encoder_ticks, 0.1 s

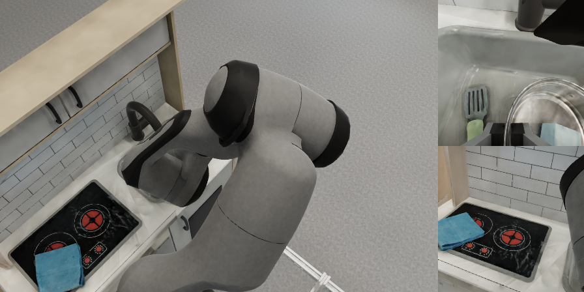R joints -86 47 39 -146 8 200 -31, 375 -279 62, 47 4 -88, 13 -99 3, 5. Camera -82 38 1052, 34 -39 -86, -76 -65 0
1075,2588,2494,386,2139,4319,1699,5

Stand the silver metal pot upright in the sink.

1079,2634,2480,431,2136,4285,1696,0
